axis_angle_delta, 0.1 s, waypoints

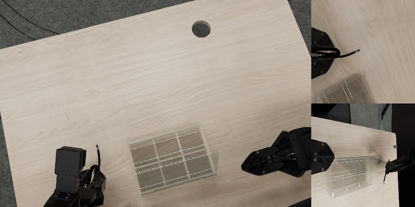R 200 -141 147, 2 73 -68, 100 -4 -1, 0. L 268 179 70, 41 -23 -88, -40 -92 5, 22. Camera 156 66 956, 26 -7 -96, -27 -96 0

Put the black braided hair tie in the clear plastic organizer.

right position: -1.5 1.9 1.6; rotation: 0.19 0.29 0.94 0.6
left position: 2.1 -2.4 1.0; rotation: -0.13 0.11 -0.99 17.9; gripper: 0.8
